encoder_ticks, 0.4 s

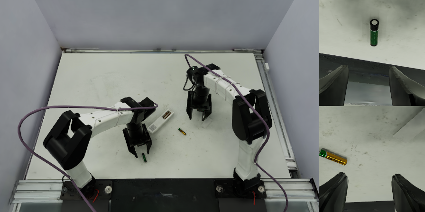R joints 24 116 91 -70 -1 31, 299 -153 72, -6 -1 -100, -14 -99 1, 44. L joints -43 98 63 -62 11 -62, 142 91 60, -21 -6 -98, 33 -94 -2, 44. Camera -159 13 945, 51 0 -86, -1 -100 -1
2320,3363,3081,1256,2036,2405,44,1555,3165,2768,1344,2177,1343,44

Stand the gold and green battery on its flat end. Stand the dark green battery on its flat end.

2403,3397,3168,1190,2048,2218,44,1555,3165,2768,1344,2177,1343,44
